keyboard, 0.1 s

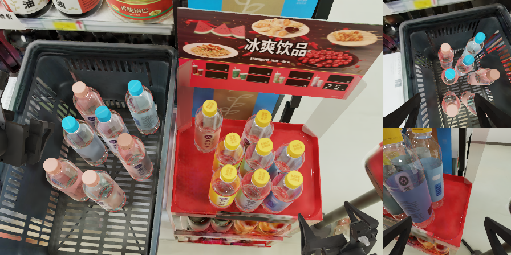R 271 759 138, -24 34 91, 97 1 25, 99. L -273 567 254, 21 76 62, 95 -2 -30, 73. Camera 870, 0 92 40, 100 0 0

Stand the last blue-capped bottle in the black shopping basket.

L> a2 r3 s10 z16
